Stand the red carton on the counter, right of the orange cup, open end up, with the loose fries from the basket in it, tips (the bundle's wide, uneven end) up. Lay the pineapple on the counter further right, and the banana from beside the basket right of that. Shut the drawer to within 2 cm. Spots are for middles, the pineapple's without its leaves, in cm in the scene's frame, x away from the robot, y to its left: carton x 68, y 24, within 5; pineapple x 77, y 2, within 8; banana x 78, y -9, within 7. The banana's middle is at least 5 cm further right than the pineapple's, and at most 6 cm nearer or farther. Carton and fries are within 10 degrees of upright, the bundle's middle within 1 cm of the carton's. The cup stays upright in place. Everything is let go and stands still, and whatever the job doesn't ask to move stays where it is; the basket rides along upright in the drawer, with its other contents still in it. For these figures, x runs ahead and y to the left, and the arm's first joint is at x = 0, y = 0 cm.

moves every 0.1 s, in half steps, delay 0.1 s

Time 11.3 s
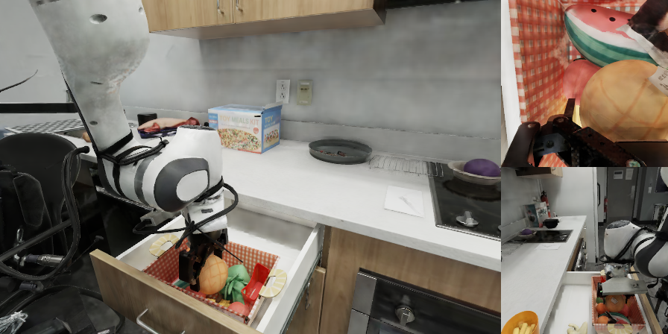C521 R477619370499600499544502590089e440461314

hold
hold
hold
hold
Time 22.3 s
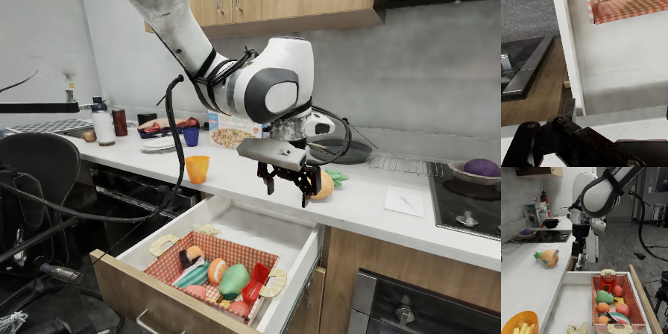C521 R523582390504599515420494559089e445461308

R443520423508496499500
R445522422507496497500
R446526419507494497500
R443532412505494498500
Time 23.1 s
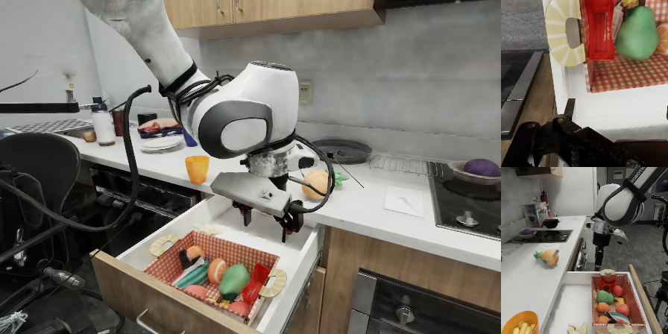C521 R509592372498598518414489550089e438457302

R466518439505500496500
R471512445504500494500
R477506453504502494500
R481504458504502494500
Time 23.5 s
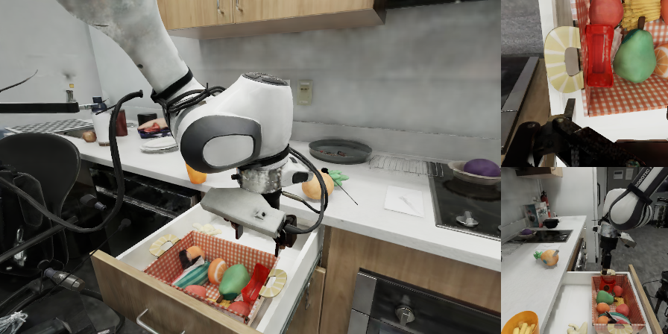C521 R505595367497598519413488548089e436456301

R485502461504502494500
R485502461502504495500
R486504460502504495500
R485504463502504495500
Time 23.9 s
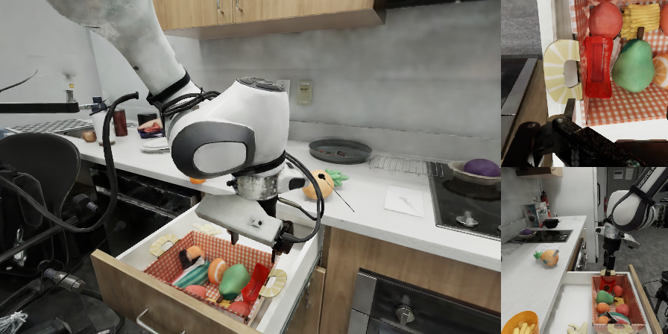C521 R503597364496598520412487546089e435455301

R488502464502504495500
R490500467502504495500
R494496472504506494500
R495494474504506494500
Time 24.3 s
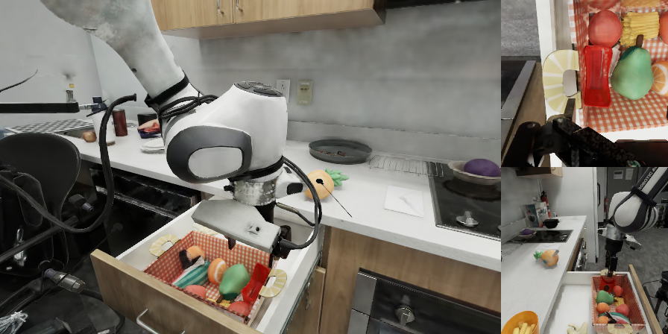C521 R502598362496598520412487545089e435455300

R497494475502506495500
R497494475501506493500
R497494475501506493500
R497494475501506493500
R496494476502506495500
R496496476502506495500
R496496476502506495500
R496496476502506495500
R496496476502506495500
R496496476502506495500
R497494475501506493500
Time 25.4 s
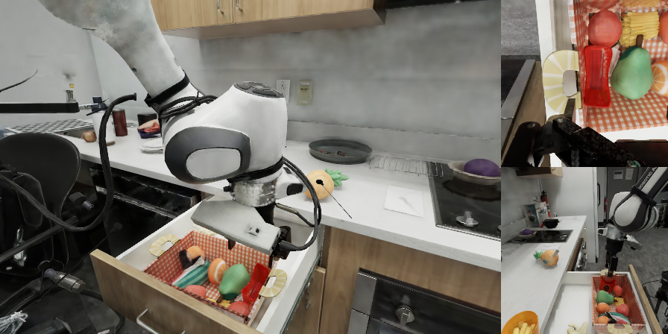C521 R502598362496598521412487545089e435455300

R497494475501506493500
R496494477500504496500
R496494482
R497496484
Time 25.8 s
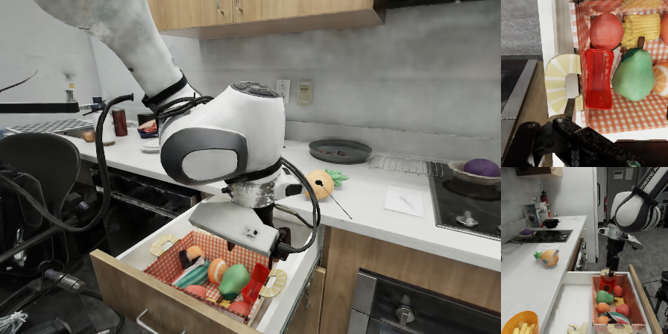C521 R502598361497598521412488546089e434455300

R497496484
R497496484
R497496484
R495496485
R495496485
R497496488
R498496490
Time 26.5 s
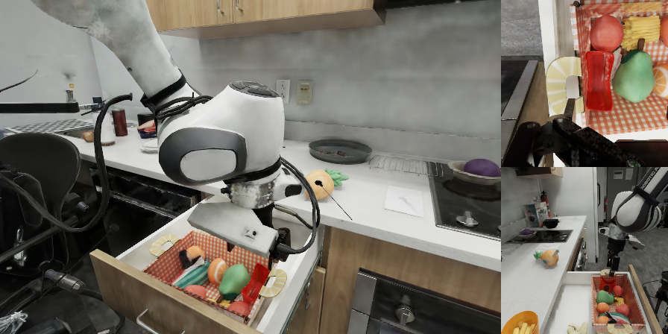C521 R502598360497598521412488546089e434455300

R499498492
R500498491
R500498491
R499506494501504497460
R499512494501504497460
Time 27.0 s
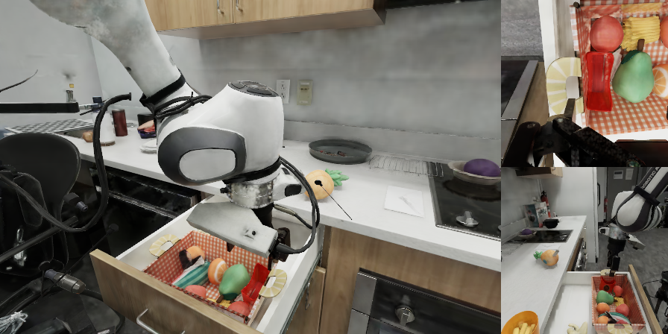C521 R501598360497598521412488546088e433455300

R498518496501504497460
R499524498501502497460
R500530500501502497460
R501534502501502497460
